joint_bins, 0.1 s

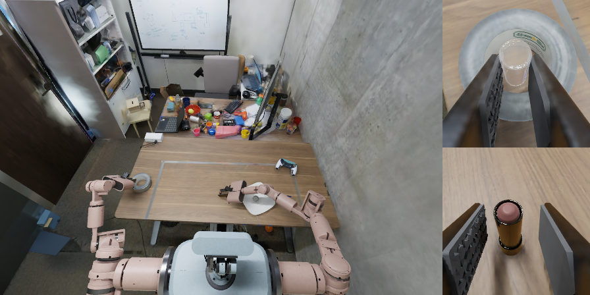R joints -34 76 11 -57 103 35 -58, 526 -8 46, 21 74 -63, 96 -26 1, 33. L joints -109 -61 81 -98 -43 85 22, 561 589 123, 58 -21 -79, -34 -94 0, 16. Camera -81 18 1271, 64 -1 -77, 2 -100 3

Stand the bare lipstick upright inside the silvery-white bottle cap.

128 129 128 129 128 130 129 0 124 127 132 133 130 126 128 0
